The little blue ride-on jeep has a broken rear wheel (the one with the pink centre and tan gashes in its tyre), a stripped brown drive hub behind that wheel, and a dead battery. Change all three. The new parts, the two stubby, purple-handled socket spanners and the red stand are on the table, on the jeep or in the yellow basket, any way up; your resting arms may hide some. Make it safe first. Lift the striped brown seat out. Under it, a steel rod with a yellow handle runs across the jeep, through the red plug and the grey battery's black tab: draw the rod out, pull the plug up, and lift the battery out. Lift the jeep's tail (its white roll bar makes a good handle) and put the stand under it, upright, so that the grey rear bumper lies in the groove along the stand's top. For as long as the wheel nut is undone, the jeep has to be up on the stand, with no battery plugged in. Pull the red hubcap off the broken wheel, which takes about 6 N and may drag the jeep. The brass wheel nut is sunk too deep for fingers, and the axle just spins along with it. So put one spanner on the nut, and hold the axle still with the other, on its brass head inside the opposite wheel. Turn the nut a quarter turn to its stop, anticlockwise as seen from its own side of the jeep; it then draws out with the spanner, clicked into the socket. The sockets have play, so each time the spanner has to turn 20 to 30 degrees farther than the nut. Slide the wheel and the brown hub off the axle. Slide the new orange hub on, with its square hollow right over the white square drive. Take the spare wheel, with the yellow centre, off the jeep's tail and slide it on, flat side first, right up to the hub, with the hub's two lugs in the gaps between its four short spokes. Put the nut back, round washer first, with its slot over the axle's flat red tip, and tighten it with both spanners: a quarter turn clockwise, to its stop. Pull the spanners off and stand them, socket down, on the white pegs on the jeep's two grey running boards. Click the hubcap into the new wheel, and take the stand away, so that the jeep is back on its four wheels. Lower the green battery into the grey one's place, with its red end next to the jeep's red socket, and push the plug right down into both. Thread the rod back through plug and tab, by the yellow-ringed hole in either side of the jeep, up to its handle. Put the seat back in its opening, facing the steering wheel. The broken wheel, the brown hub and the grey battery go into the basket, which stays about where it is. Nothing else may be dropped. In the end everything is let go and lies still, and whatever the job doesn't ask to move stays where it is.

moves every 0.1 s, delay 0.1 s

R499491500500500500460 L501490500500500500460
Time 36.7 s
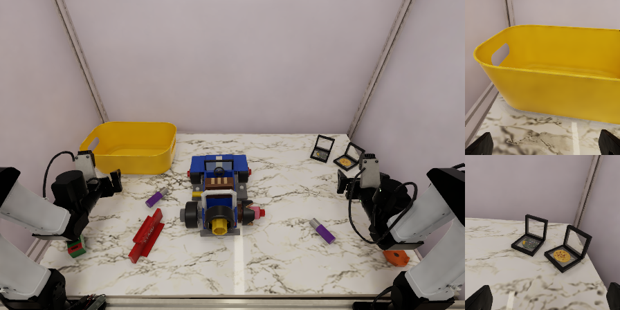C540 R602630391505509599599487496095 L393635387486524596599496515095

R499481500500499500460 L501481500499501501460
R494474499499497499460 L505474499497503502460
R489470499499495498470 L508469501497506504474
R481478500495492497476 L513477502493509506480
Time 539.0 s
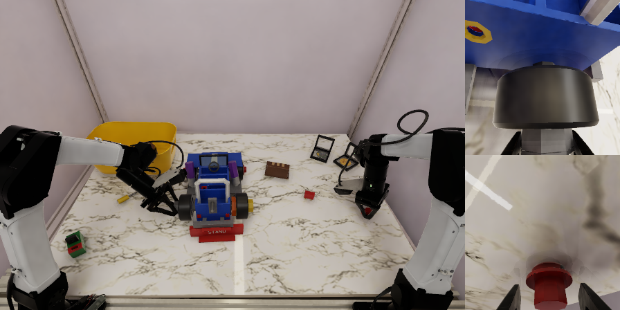C540 R614656367519596482568500573048 L456646361572566479505465407042

R499500500500500500460
R500500500500500500460
R499500500500500500467
R499500500500500500479
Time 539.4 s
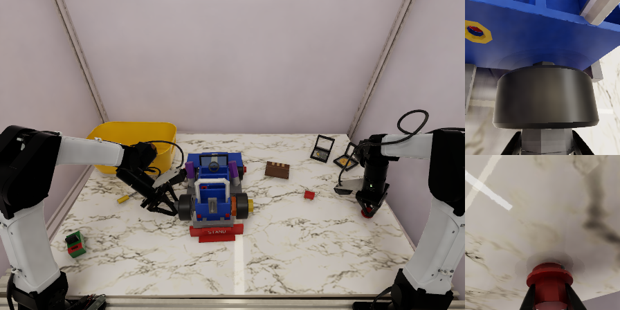C540 R614656367519596482568500573021 L456646361572566479505465407042

R499499500500500500479
R499499500500500500479
R500499500
R500499500
R500499500
R499499500
R497487500501500501490
R495474501503500502490
R486468501507498506490
R477462503513496510490
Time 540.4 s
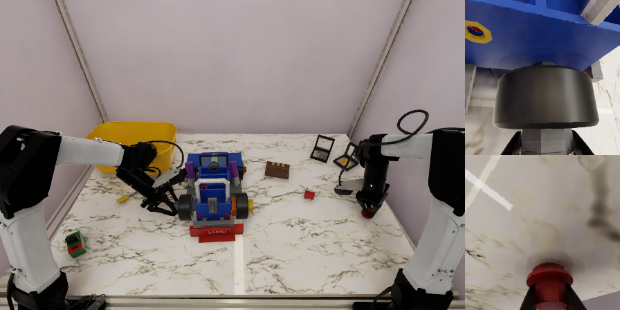C540 R614654366519596481568501573021 L456646361572566479505465407042

R466463506519494514490
R458471504521492517490
R451483503521489519490
R449489506521488520490
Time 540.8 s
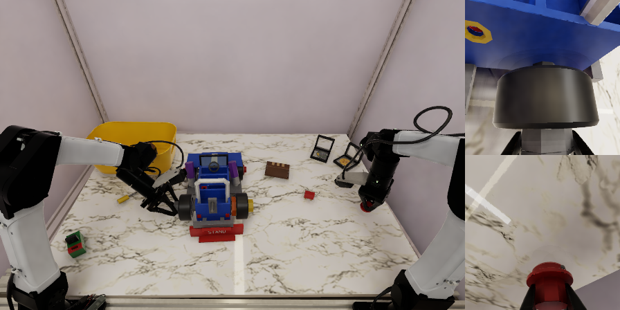C540 R606646365509600497564497576021 L456646361572566479505465407042

R449490511523487521490
R449488515525486521490
R449488516525485521490
R448487517526484521490
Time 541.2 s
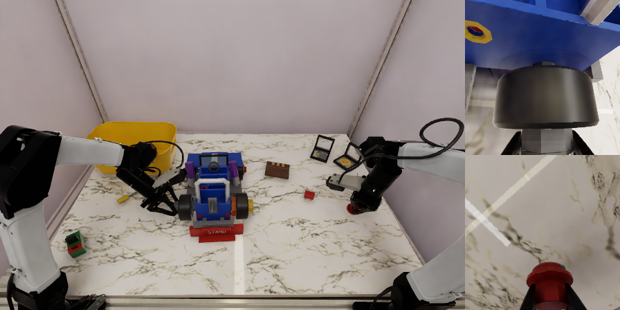C540 R595647364492599513557494582021 L456646361572566479505465407042

R448487517526483521490
R448487516526483521490
R448485517526482521490
R448484517526481521490
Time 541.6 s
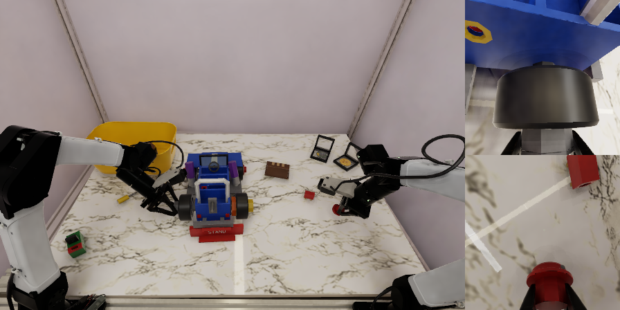C540 R583648364475593527547487588021 L456646361572566479505465407042

R448483517527480521490
R447482516527480521490
R448480516527479521490
R448477516527479521490
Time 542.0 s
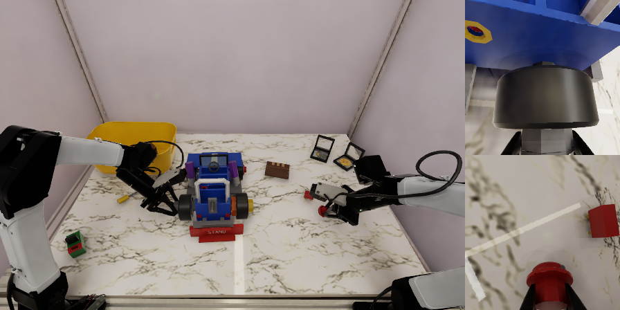C540 R572651364457583536535479591021 L456646361572566479505465407042

R450475516527479521490
R451477514526479520490
R452479511525479519490
R453480509524479518490
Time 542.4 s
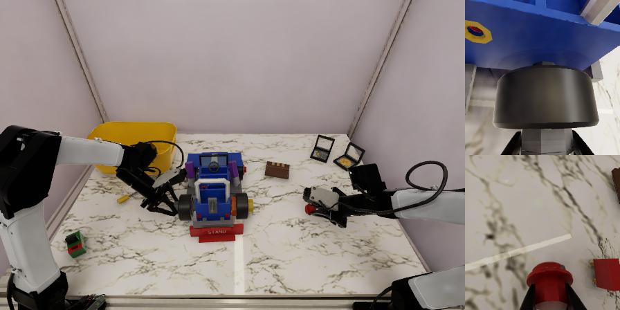C540 R562651366440569541525468591021 L456646361572566479505465407042

R455478508524479518490
R456476508524479518490
R457475507524478518490
R457474505524478517490
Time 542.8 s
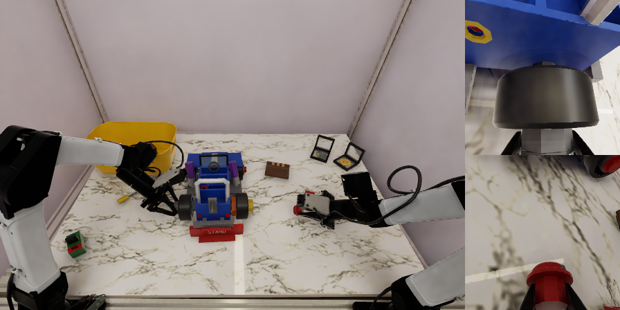C540 R553652367427557539516458590022 L456646361572566479505465407042

R457474503524477517490
R457474501524477517490
R457474499524476517490
R458474499525476517490
